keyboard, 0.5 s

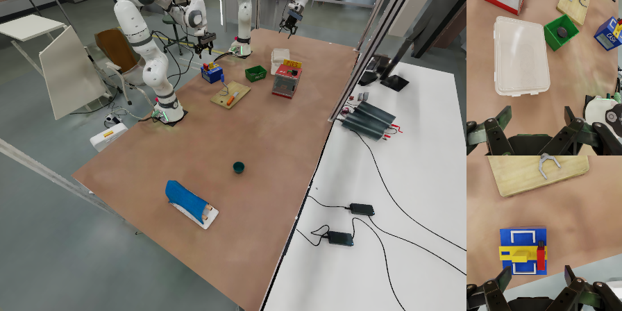R -225 691 1433, 0 100 0, -76 0 -65, 87. L 420 678 1741, -44 86 -27, -89 -38 24, 87. Camera 891, -1 81 58, 100 2 0

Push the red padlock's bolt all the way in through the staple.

L> x1
